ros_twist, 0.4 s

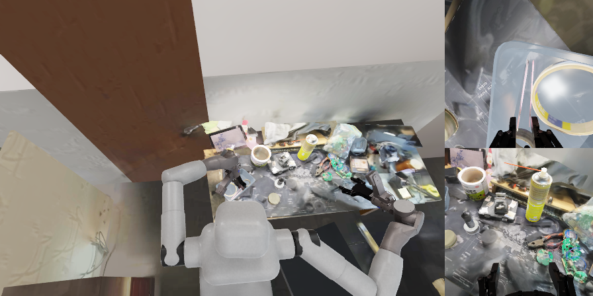R 263 -557 257, 71 37 -60, 48 -88 2, 70. L 365 -71 21, -25 -26 -93, 63 69 -36, 21. Camera -94 43 1344, 49 -1 -87, -7 -100 -2

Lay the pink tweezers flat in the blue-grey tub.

right_twist: {linear: {x: 0.000, y: 0.000, z: 0.000}, angular: {x: 0.00, y: 0.00, z: 0.00}}
right_gripper: {position: 0.070}
left_twist: {linear: {x: 0.000, y: 0.002, z: 0.000}, angular: {x: 0.00, y: -0.01, z: 0.00}}
left_gripper: {position: 0.033}
